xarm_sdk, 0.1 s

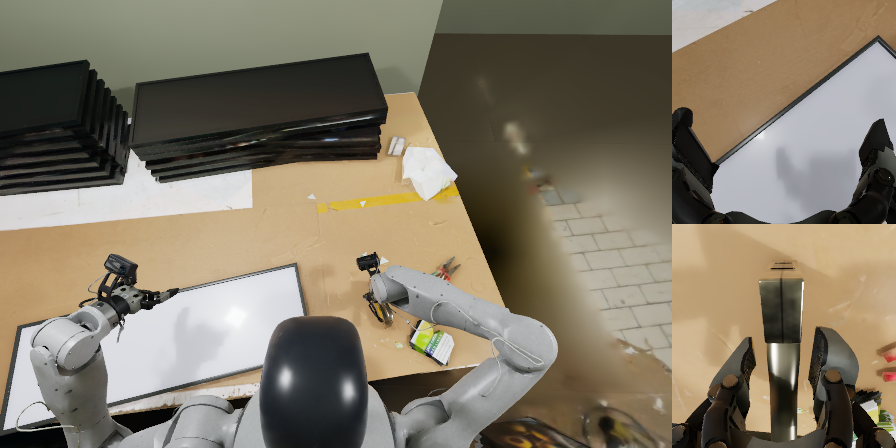R 373 -172 49, 16 6 -98, 32 -95 0, 48. L 349 448 258, 75 -32 -58, -38 -92 2, 121. Camera 80 -44 1129, 46 1 -89, 2 -100 0
right.set_servo_cartesian([373.4, -172.1, 49.1, -179.8, -10.0, 18.7])
right.set_gripper_position(336)
left.set_servo_cartesian([349.2, 447.9, 258.1, 178.4, -54.5, -21.1])
left.set_gripper_position(850)

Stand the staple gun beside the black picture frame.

right.set_servo_cartesian([372.4, -173.2, 45.8, -179.8, -10.0, 18.7])
right.set_gripper_position(25)
